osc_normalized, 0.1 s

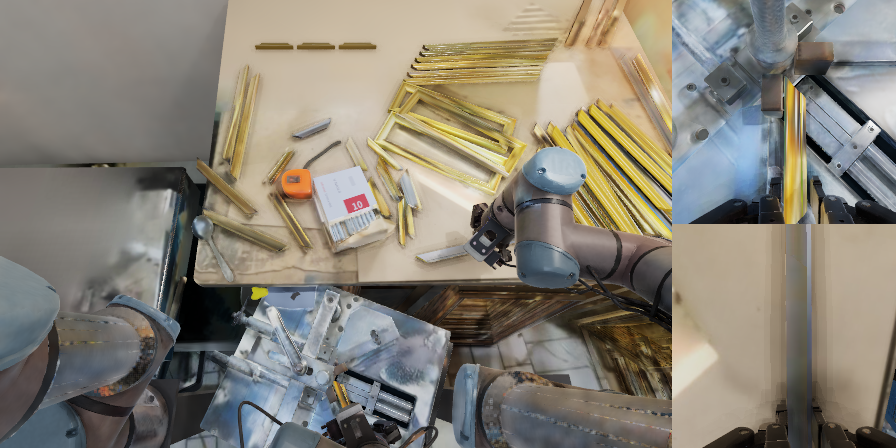R 345 -324 25, -1 0 -100, -98 -22 1, 21. L -17 -45 -13, 17 7 -98, 39 -92 0, 26. Camera 79 0 757, 40 -1 -92, -1 -100 1

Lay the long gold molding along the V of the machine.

[0.003, 0.035, 0.087, 0.058, 0.095, 0.002, 1.00, -0.010, -0.002, 0.072, 0.001, 0.000, 0.004, 0.21]
